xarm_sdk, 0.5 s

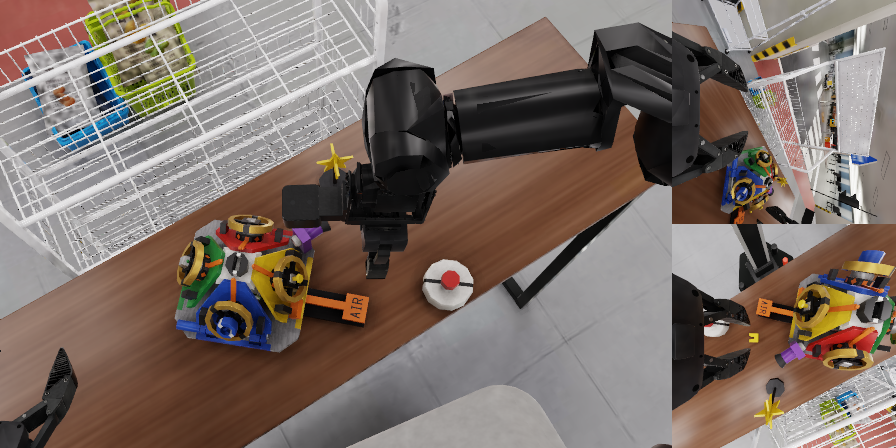R 406 -161 120, 4 4 -100, 87 -49 2, 46. L 483 290 239, 77 -47 -43, -52 -85 0, 76. Camera 152 51 1089, 31 -18 -93, -51 -86 0
right.set_servo_cartesian([406.4, -161.0, 120.2, 178.9, -3.2, 61.0])
right.set_gripper_position(403)
left.set_servo_cartesian([483.5, 289.6, 239.1, -179.7, -64.7, -31.6])
left.set_gripper_position(662)

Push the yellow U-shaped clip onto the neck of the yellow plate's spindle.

right.set_servo_cartesian([407.4, -168.9, 105.8, 179.5, -0.1, 60.5])
right.set_gripper_position(395)
left.set_servo_cartesian([483.4, 289.5, 239.1, -179.6, -64.7, -31.7])
left.set_gripper_position(659)
